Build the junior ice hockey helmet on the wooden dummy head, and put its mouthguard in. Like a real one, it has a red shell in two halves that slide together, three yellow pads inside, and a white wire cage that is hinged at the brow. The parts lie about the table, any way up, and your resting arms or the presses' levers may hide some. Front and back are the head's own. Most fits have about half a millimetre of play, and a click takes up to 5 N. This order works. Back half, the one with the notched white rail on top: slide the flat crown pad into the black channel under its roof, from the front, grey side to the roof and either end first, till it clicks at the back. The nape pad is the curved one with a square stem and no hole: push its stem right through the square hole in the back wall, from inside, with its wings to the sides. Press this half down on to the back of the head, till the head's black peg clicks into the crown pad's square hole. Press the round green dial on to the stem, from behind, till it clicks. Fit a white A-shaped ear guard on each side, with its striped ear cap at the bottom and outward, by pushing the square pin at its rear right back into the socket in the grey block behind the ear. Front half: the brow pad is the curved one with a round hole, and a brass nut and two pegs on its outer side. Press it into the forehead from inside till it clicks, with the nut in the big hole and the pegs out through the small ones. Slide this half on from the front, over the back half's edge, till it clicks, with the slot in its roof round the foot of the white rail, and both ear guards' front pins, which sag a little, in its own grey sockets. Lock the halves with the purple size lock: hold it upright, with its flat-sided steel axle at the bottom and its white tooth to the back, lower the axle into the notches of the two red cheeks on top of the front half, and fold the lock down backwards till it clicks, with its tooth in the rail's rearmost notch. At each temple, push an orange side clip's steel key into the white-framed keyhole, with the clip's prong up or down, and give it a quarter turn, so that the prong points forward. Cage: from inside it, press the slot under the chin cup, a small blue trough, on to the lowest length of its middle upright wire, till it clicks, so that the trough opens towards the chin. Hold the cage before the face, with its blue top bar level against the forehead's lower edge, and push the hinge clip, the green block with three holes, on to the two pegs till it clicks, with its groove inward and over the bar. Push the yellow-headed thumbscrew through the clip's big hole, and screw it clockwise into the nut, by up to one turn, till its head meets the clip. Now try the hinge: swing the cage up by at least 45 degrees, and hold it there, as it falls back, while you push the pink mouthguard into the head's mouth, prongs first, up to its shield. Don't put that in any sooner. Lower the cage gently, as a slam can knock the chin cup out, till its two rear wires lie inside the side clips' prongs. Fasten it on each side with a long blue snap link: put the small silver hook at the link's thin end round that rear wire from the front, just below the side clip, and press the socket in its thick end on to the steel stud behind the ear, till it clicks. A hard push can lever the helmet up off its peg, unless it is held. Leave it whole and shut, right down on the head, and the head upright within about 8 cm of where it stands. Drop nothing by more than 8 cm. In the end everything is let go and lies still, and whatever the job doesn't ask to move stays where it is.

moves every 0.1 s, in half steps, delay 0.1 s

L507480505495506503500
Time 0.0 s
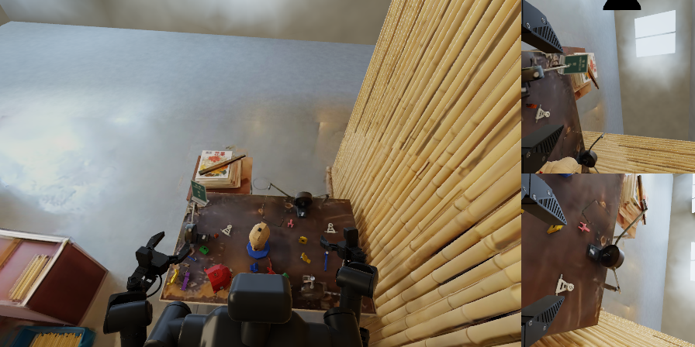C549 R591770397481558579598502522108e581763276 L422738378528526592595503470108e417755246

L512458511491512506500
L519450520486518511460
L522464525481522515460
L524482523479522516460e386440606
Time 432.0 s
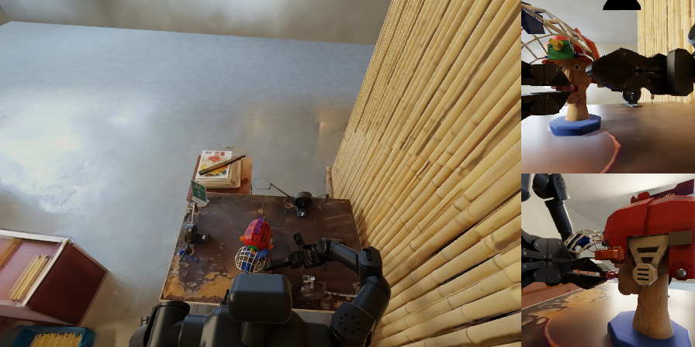C549 R510783358403499476499600500000e604722328 L500789375528500596499600500007e410761285

L504500513
L504500511
L502500511
L502500509
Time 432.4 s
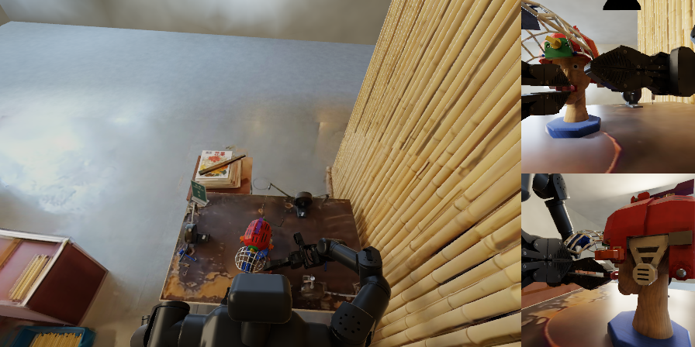C549 R510783358403499476499600500000e604722328 L500789377528500596499600500007e411761287

L502500509
L503500507
L502500509
L501500504
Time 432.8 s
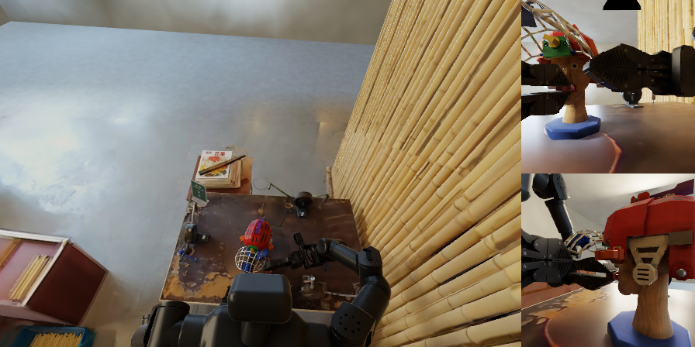C549 R510783358403499476499600500000e604722328 L501789378528500596499600500007e411761287

L500500500
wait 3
L500500500500500500514
L500500500500500500509
L500500500500500500507
hold
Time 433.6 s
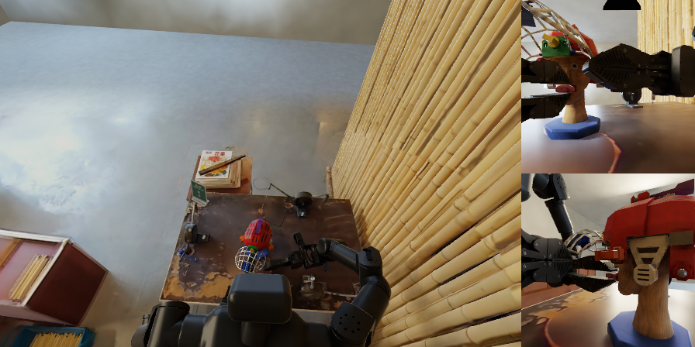C549 R510783358403499476499600500000e604722328 L501789378528500596499600500015e411761287

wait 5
L498500491
L495500483
L491502464
L485504450
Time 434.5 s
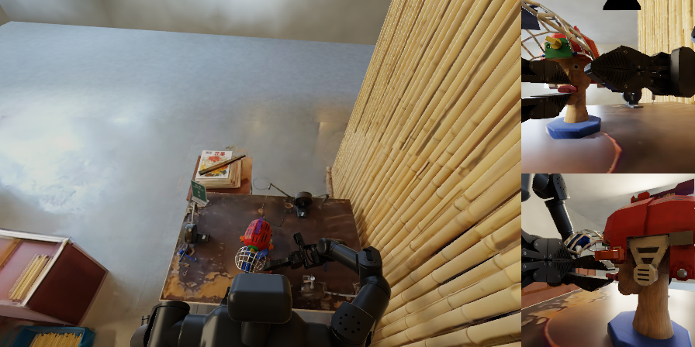C549 R510783358403499476499600500000e604722328 L500789376528500596499600501015e410761286

L468508443
L454506444
L465506463
L458502477
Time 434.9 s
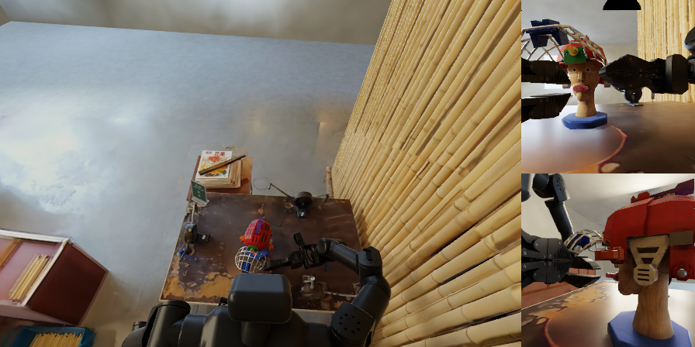C549 R510783358403499476499600500000e604722328 L493790366528500596498600501015e403757280

L440496482
L430498480
L433490489
L433482499
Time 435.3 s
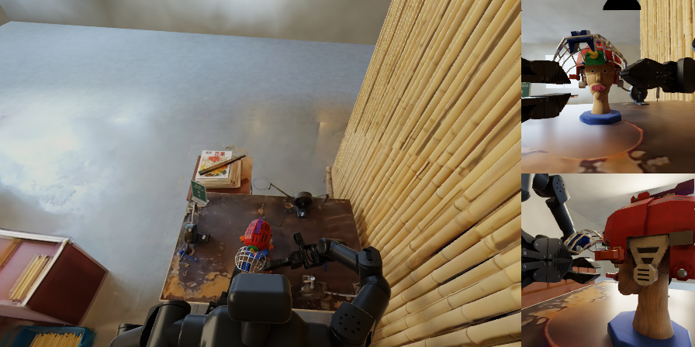C549 R510783358403499476499600500000e604722328 L481789362528500596499600500015e394750277

L432476505
L456484504
R499504504 L484494511495496493516
R499508506 L499502518491490486516
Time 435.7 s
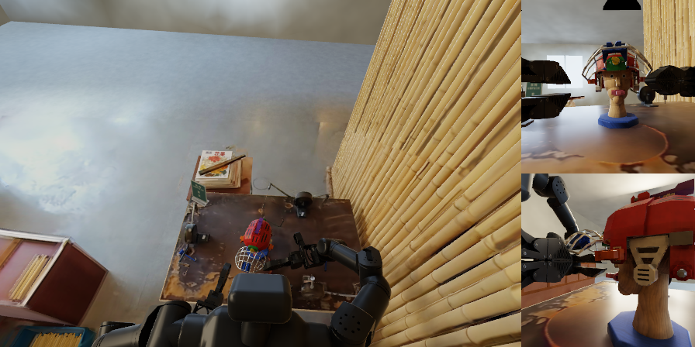C549 R510783359403499476499600500000e604722328 L470786363527501596499600499017e386742277

R498514510 L497492534486486477512e512514490
R498518512500502498500 L494484544483484472505
R497518514500504498500 L487468555483484470500
R499518516500506500500 L485460556484484468500
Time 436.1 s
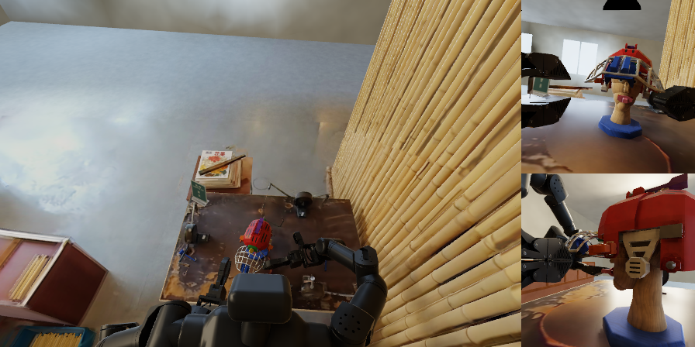C549 R510785361403500477500600500000e602724329 L469785370518509598516598488030e387743276

R499516516500506500500 L483450556486486469500
R499514514500506500500 L481448555483488470500
R500510510 L485460538491492482500
R500508510498504500500 L481454537493494482500
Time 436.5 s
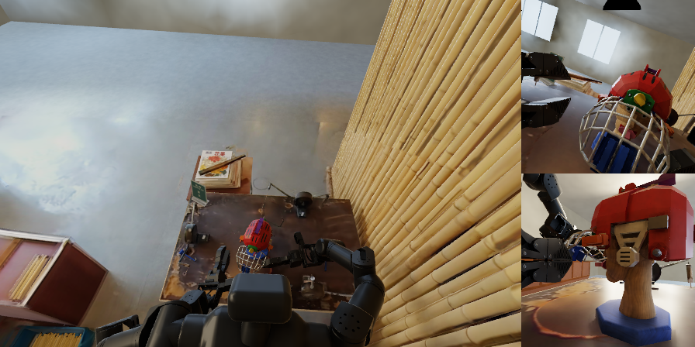C549 R509788364402500481500600500000e600725329 L466778381512518598537591479031e387743277

R500510512498506500500 L477460536484494477500
R500508510 L476450538492494480500
R502508511500504500500 L471452533489496482500
R503508515500504500500 L465452532484498479500
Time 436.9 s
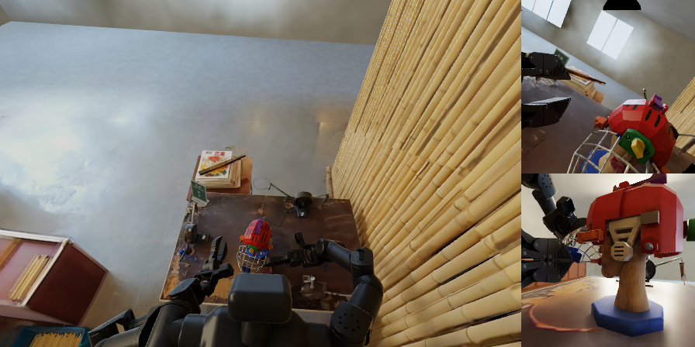C549 R510790366401500484500600500000e599726329 L461771387511526596550582472031e385741277

R502506513500504500500 L467446532491498482500
R501506515500504500500 L457454522487500481500
R505506517500506500500 L446460516480502478500e491484462
R506504513 L448460516489498486500e497492471
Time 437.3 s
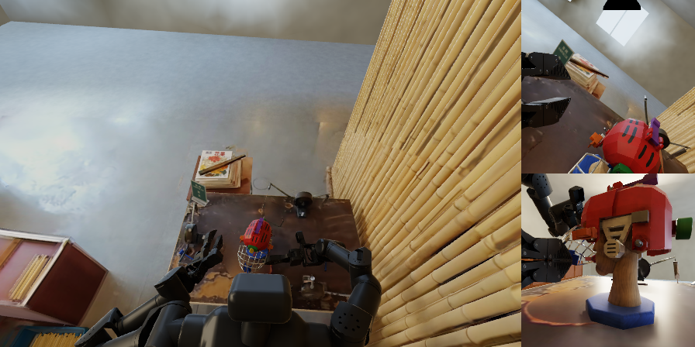C549 R510791370401499487499600500000e597727330 L455763391517536592561569461031e382737274

R506504513500504500500 L442476503486498489500
R505504515500504500500 L438490486478504490500
R503504515500504500500 L429486490483502491500
R504502511 L429498486483498493500
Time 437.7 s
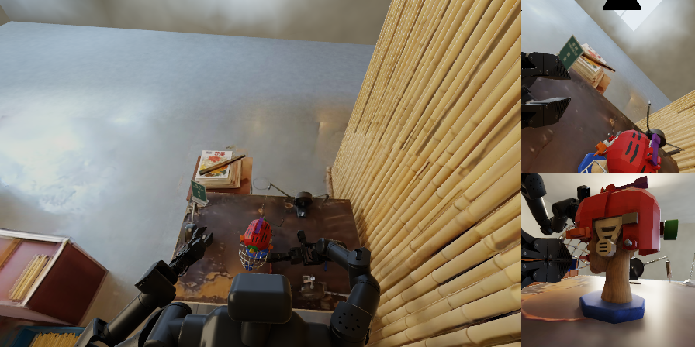C549 R511791373400499490499600500000e597728330 L444759391523546586566557451031e382734267

R503502507500504500500 L427510480478496496500
R503502507e503506494 L425510477478496496500
R504502503 L449504488488498498500
R503502505 L449506490488496498500
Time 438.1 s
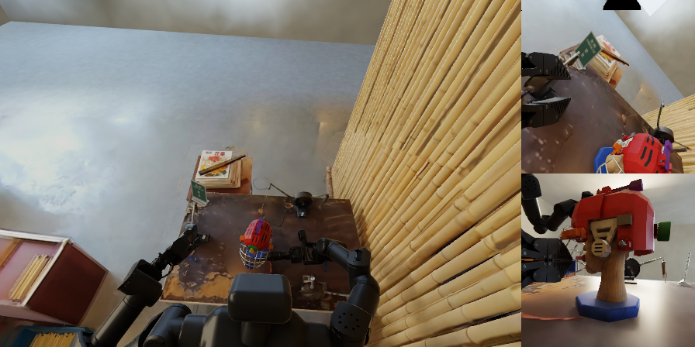C549 R511791375400499492499600500000e596728330 L431760387524557579568547445031e382731260

R503502505498502498500 L440512484483494495500
R503500505 L424514483482490497500
R504500503 L451508490488494498500
R503500505 L451508492489494496500
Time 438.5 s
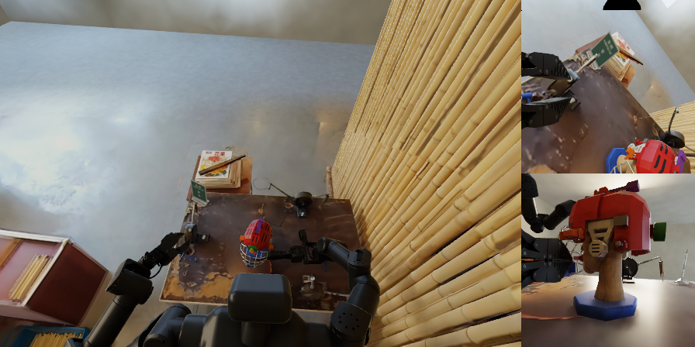C549 R512791376400499493499600500000e596728330 L420762384523564573571540442031e381730258

R505500507500502500500 L439510490483490491500
R505500507 L423510489482486490500
R503500505 L452502495491492496500
R503500505500502500500 L452508495490490490500
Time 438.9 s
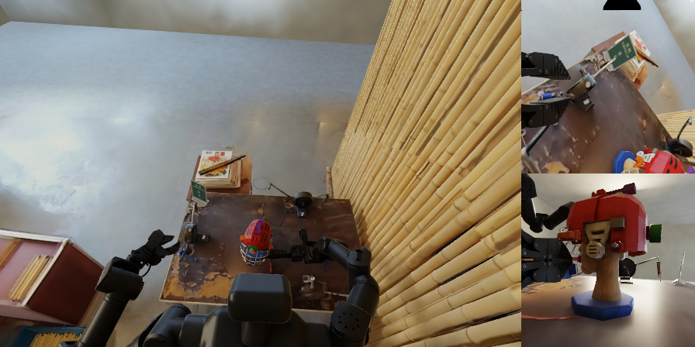C549 R512790377400499494499600500000e596728330 L409764381523571567577530443031e381729258

R502498509 L443518487481486480500
R503500507 L446512494487486485500
R503498507500502498500 L476526485491488482500
R504498509498504498500 L497550471487488471500
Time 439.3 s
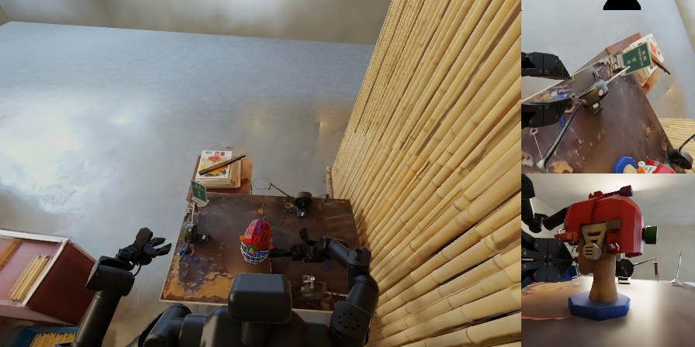C549 R513790379400499496499600500000e596728330 L400767379525574562583516447031e381729258

R506496511 L500570482492492480500
R506498509 L500570502497496493500
R504500511500502500500 L505576505
R503502507 L504550503
